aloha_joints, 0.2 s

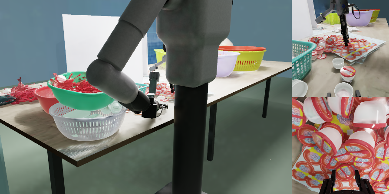R joints 84 64 -121 -84 106 62 -7, 330 -376 33, -18 4 -98, 22 -97 -8, 41. L joints -13 35 89 -91 -21 -18 14, 229 -97 15, 45 -85 -28, -89 -46 -1, 55. Camera -521 867 384, 63 -73 -26, -76 -65 0
[-0.229, 0.609, 1.546, -1.582, -0.367, -0.310, 0.249, 0.79, 1.475, 1.109, -2.114, -1.468, 1.842, 1.084, -0.119, 0.58]

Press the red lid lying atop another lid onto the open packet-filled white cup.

[-0.229, 0.609, 1.546, -1.582, -0.367, -0.310, 0.249, 0.72, 1.476, 1.112, -2.114, -1.470, 1.840, 1.084, -0.119, 0.00]
